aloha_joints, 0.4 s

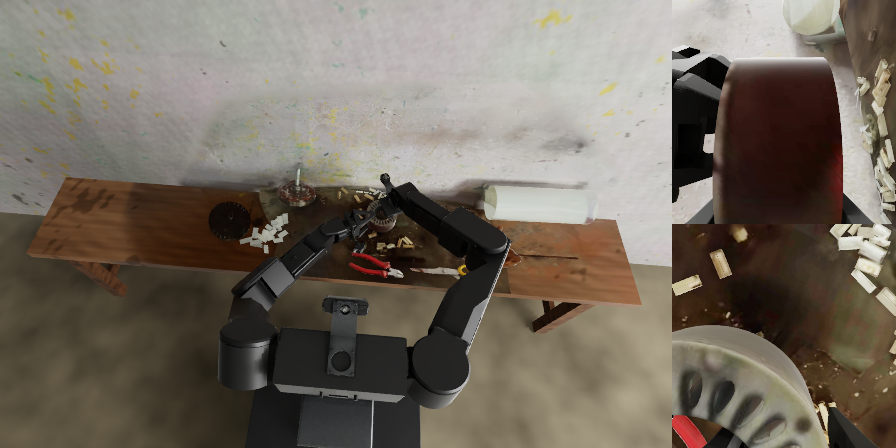R joints -80 26 98 -70 -89 -14 60, 584 -135 142, 22 13 -97, 50 -87 0, 39. L joints 38 -12 -51 67 -55 2 23, 549 -70 142, 49 -87 -3, -2 3 -100, 44. Camera -168 5 1327, 50 3 -87, 8 -100 1
[0.658, -0.209, -0.884, 1.170, -0.961, 0.031, 0.398, 0.44, -1.390, 0.459, 1.705, -1.218, -1.554, -0.250, 1.048, 0.39]

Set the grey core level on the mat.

[0.680, -0.229, -0.856, 1.187, -0.942, 0.062, 0.421, 0.00, -1.364, 0.413, 1.678, -1.176, -1.528, -0.250, 1.066, 0.00]
